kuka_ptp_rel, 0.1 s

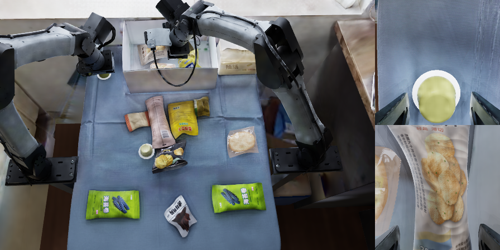R joints 46 134 114 -43 0 -54, 392 5 59, 31 32 -89, 92 12 37, 70. L joints -31 105 66 -38 -8 -34, 330 235 27, 26 1 -97, 8 -100 1, 55. Camera -225 -27 860, 38 -2 -92, -4 -100 0

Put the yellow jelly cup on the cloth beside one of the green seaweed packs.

R: GRIP(69.1)
L: PTP_REL {A1 0.00, A2 -0.15, A3 -0.14, A4 0.09, A5 0.05, A6 -0.06}
L: GRIP(54.6)
